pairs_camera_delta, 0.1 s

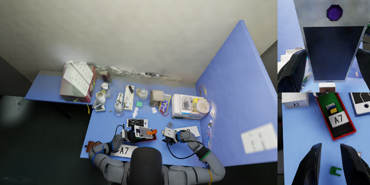R 157 286 872, -66 28 70, 24 -81 54, 25. L 21 235 817, 85 -35 -38, 13 86 -49, 64. Camera 1026, 2 -50 -87

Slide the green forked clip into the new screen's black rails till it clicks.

R: position x=+13 y=+13 z=+14 rotation rx=-1.2 ry=+4.8 rz=-0.4 grip=+1 | L: grip=-11
